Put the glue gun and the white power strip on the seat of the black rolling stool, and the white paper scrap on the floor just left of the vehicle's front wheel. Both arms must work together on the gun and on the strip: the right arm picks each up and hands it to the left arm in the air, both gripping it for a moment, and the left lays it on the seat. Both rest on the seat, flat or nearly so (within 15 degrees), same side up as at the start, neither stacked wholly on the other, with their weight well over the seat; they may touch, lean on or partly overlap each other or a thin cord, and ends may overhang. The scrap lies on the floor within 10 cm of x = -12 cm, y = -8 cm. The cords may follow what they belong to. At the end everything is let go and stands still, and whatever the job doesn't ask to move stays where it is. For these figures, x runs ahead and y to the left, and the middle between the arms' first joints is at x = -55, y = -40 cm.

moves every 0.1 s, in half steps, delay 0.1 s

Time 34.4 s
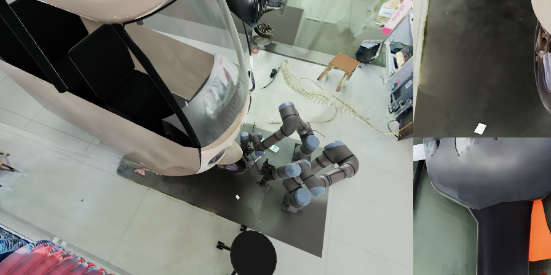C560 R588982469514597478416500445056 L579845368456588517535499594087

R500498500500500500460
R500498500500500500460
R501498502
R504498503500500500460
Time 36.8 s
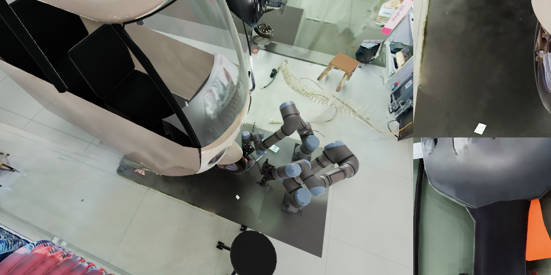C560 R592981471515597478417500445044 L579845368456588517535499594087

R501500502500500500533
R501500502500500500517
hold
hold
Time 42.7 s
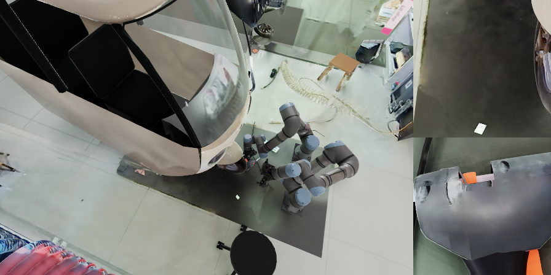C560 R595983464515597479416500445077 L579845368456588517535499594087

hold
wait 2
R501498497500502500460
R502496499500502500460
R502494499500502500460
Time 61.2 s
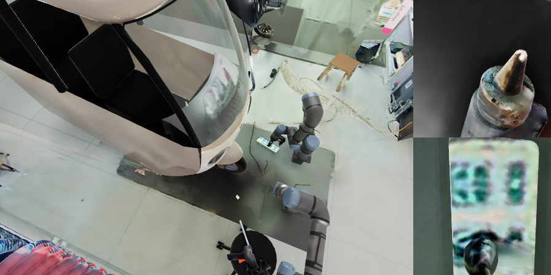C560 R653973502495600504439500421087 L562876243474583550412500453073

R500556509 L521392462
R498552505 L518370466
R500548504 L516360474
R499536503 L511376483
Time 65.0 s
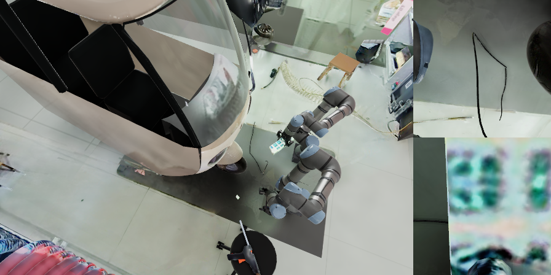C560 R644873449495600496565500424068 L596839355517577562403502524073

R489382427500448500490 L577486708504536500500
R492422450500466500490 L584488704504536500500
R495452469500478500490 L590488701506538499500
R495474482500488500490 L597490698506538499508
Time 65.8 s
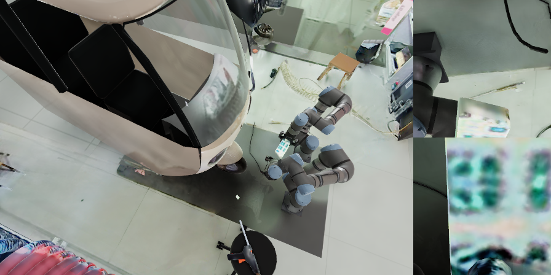C560 R643858440496600495580500440068 L617837403535574557415501552081

L570496610504522498506
L547498575502514499500
L530498545502510499500
L517500525
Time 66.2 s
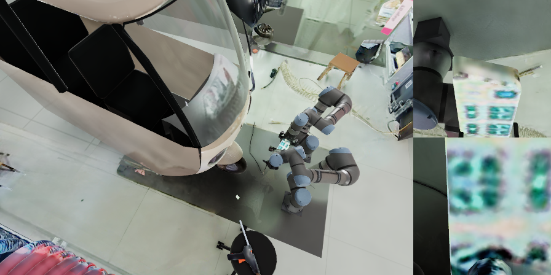C560 R642858440496600495580500440068 L624836415540573555419500559086

L508500512
L505500506
hold
hold
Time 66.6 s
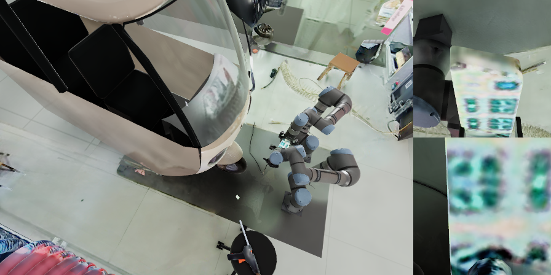C560 R642858440496600495580500440068 L626836417541573555420500560087

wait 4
L509518513
L520538526
L534564545
L547586561
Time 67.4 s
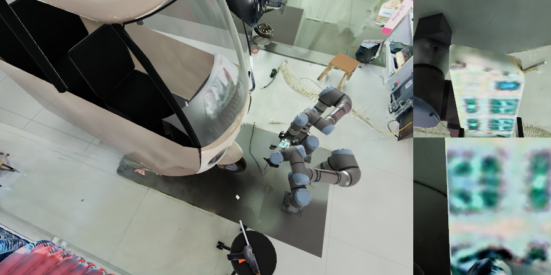C560 R643858440496600495580500440068 L627839419541573555420500560087

L549588565
L548584563
L542574555
L536566549
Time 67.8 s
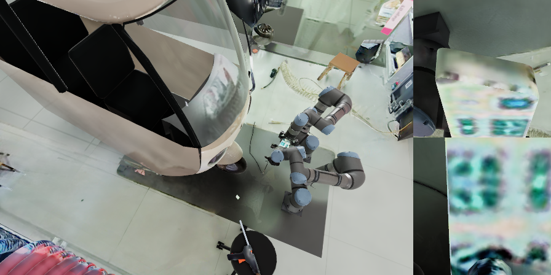C560 R643858440496600495580500440068 L633849426541573555420500560087

L533558542
L529552539
L522538529
L515526520
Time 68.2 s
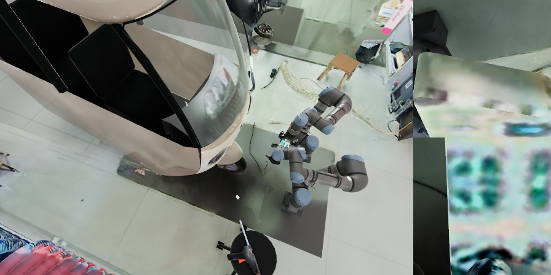C560 R643858440496600495580500440068 L637856431541573555420500560087

L508514512500498500460
L505508504500498500460
L501504502500498500460
hold
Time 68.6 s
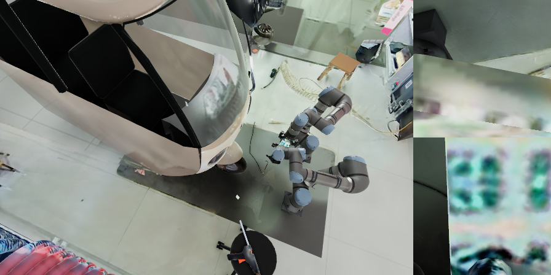C560 R643858440496600495580500440068 L638858433541573555420500560083

L500500500500500500460
L500500500500500500460
L500500500498500501460
L500500500498500501460
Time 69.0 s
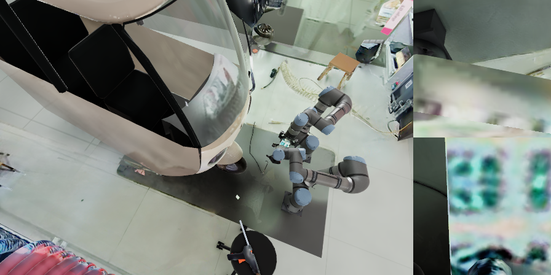C560 R643858440496600495580500440068 L638858433541573555419500559068

hold
hold
hold
hold
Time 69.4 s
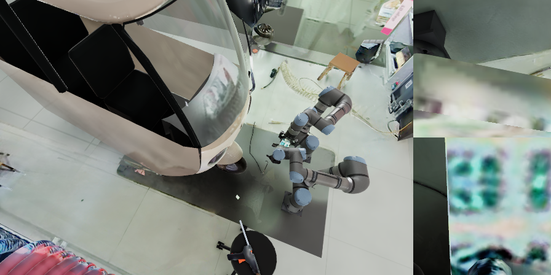C560 R643858440496600495580500440068 L638858433540573555419500559068

hold
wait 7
R499500498500500500517
R499500498500500500517
R499500498500500500517
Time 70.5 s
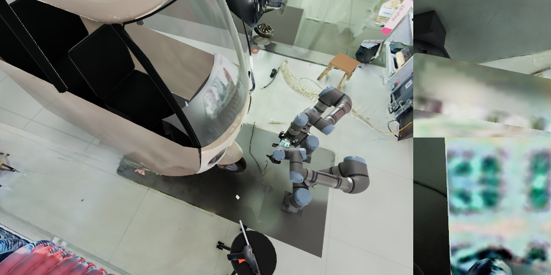C560 R643858440496600495580500440068 L638858433540574555419500559068

R499500498500500500517
R499500498500500500517
hold
hold
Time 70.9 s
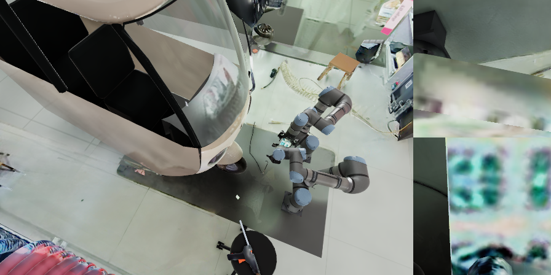C560 R642858440496600495580500440085 L638858433540574554419500559068

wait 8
R501480502
R502458504
R504422507
R505392511
R518378540
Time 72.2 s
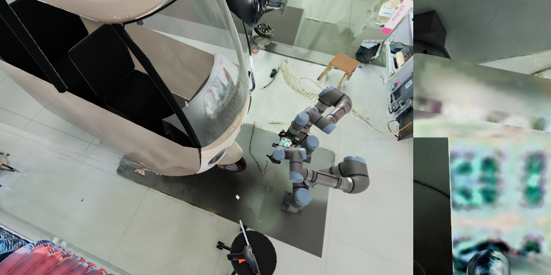C560 R643852440496600495580500440085 L638858433540574554420500559068

R529372570
R539396593 L493500477502498499490
R544420608 L485500454502494499490
R542444600 L471498409500488500490
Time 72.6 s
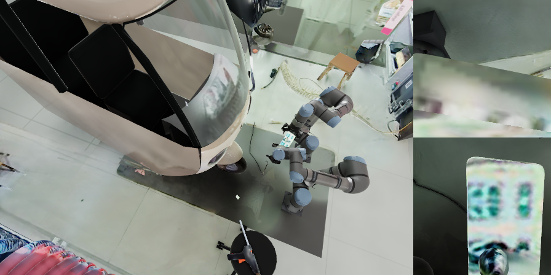C560 R646838449496600495580500440085 L637858432540573555419500559068

R537462589 L462498373500482500490
R527476561 L452498340500476500490
R517486538 L445496319500474500490
R509492522 L442496305500472500490
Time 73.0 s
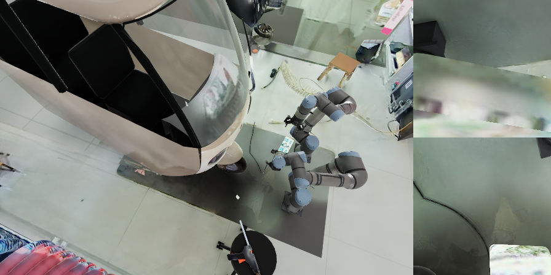C560 R650833458496600495580500440085 L632858416535573558415500552068

R505496511 L442494298500470500490
R503498505 L443494293502470499490
L442494291502470499490
L443494289502470499490
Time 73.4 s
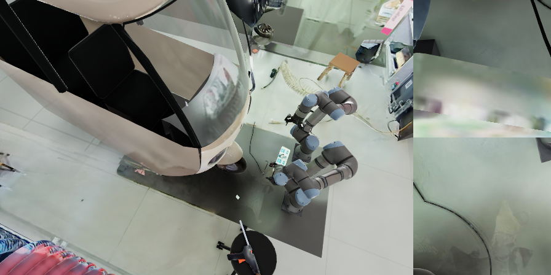C560 R651833460496600495580500440085 L625858394529574561409500542068

L442496287502470499490
L442496287500470500490
L444496286500470500490
L444498286500470500490
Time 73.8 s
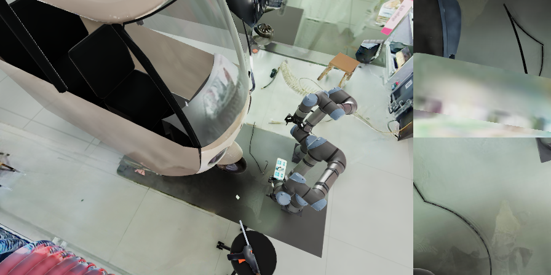C560 R651833460496600495580500440085 L616857366520573565404500529068

L443498284500470500490
L443498284500470500490
L443498284500470500490
L443498284500470500490
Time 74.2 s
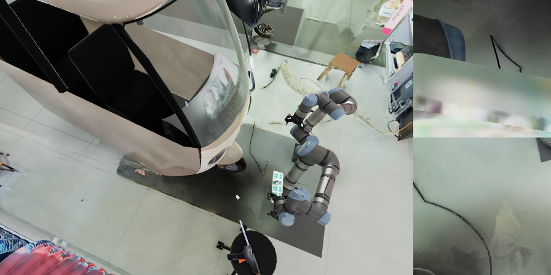C560 R651833460496600495580500440085 L609857340511573567401500517068

L443500284500468500490
L443500284500468500490
L442500282500468500490
L442500282500468500490
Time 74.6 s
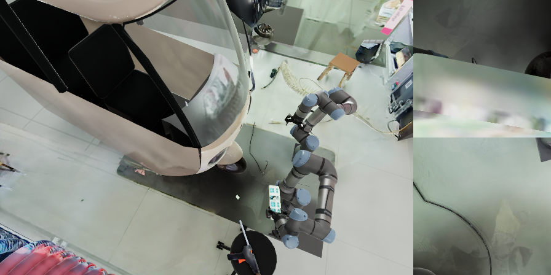C560 R651833460496600495580500440085 L602856314502573568400500504068

L442500282500470500490
L443500284500470500490
L443502284500470500490
L443502284500470500490
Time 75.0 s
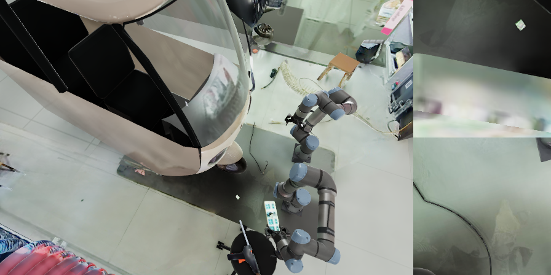C560 R651833460496600495580500440085 L595856288494573568400500491068

L443502284500470500490
L447512300502472499490
L451524316502472499490
L464556364502480499490
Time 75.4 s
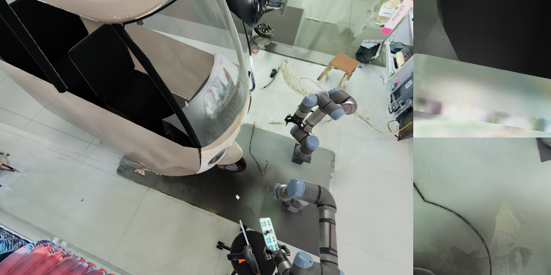C560 R651833460496600495580500440085 L588857263485573567402500479068

L477582406500486500490
L486590446500492500490
L494590471
L498580487
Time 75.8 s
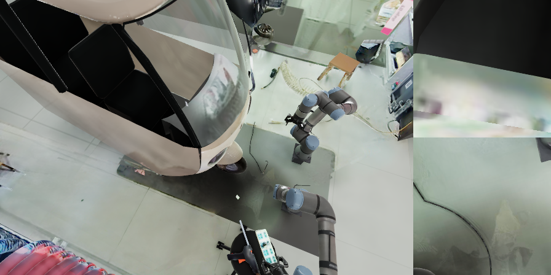C560 R651833460496600495580500440085 L585866252482573566404500473068

L500572496
L499552498
L500534500
L500520500
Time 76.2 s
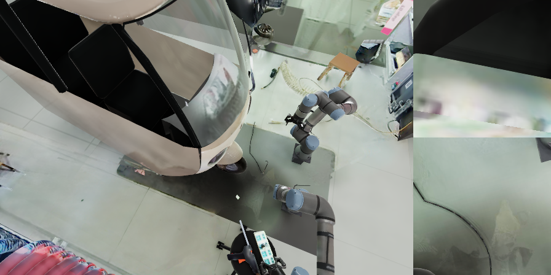C560 R651833460496600495580500440085 L585874251481573566404500473068

L500510500
L500506500
hold
hold
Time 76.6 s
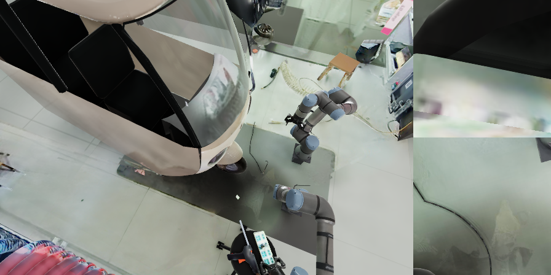C560 R651833460496600495580500440085 L585875251481573566404500473068

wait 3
L500500500
L500502500
hold
L500504500
L500506500
L500506500
L500506500
L500508500
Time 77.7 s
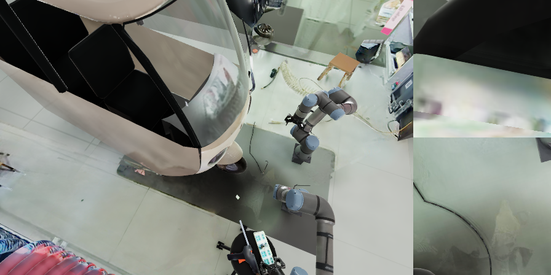C560 R651833460496600495580500440085 L585876251481573566404500473068

L500506500
L500508500
L500508500
L500506500
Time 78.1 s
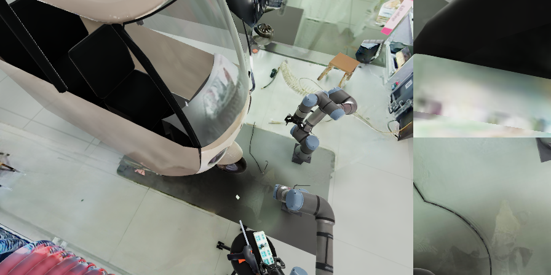C560 R651833460496600495580500440085 L585876251481573566404500473068

L500508500
L500508500
L500506500
L500508500
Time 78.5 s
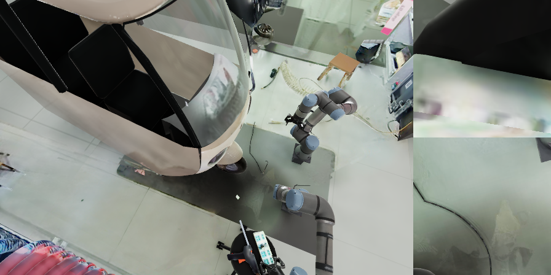C560 R651833460496600495580500440085 L585877251481573566404500473068

L500508500
L500508500
L500500500
hold
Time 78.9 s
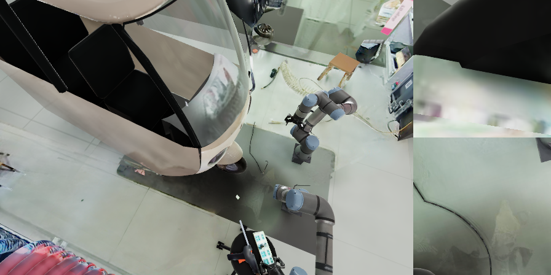C560 R651833460496600495580500440085 L585877251481573566404500472068

hold
L500496500
L500496500
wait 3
L500500500500500500514
L502500499500500500513
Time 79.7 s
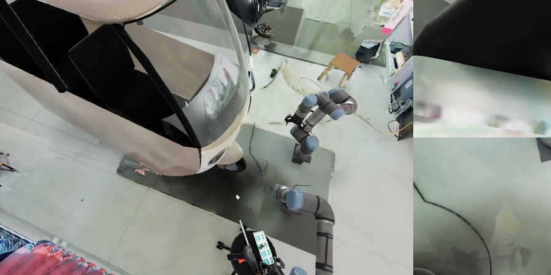C560 R651833460496600495580500440085 L585877251481573566404500472068

L500500500500500500513
L500500500500500500513
L500500500500500500513
hold
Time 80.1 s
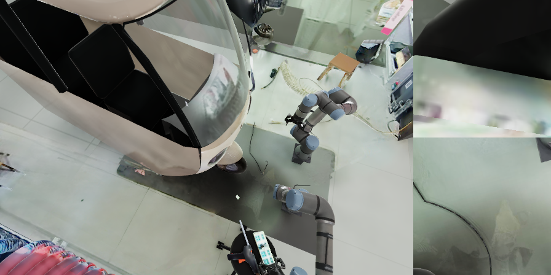C560 R651833460496600495580500440085 L585877251481573566404500473081

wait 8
L505480484
L510462468
L514416457
L515378450
L512352458
